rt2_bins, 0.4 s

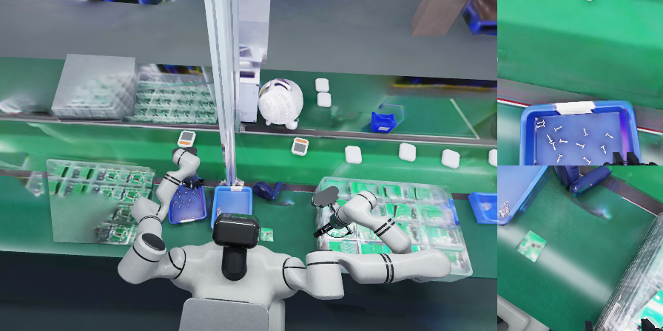R 226 -311 179, 13 9 -99, 57 -82 0, 60. L 426 229 69, 20 4 -98, 23 -97 0, 10. Camera -197 -40 1251, 54 3 -84, 8 -100 2

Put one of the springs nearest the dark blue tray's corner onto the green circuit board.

0 128 128 128 128 128 128 9 77 92 170 131 115 72 238
